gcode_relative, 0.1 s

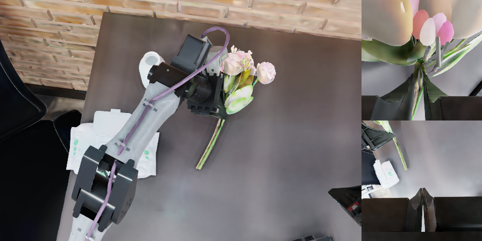R 118 -339 171, 72 18 -67, -54 -46 -71, 0. L 364 -173 40, -5 -62 -78, -43 -70 58, 11. Camera 49 -11 1056, 30 -6 -95, -20 -98 0

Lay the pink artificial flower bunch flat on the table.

T2 G91 G1 X0.0 Y0.0 Z0.0 A0.0 B0.0 C0.0 S0.0
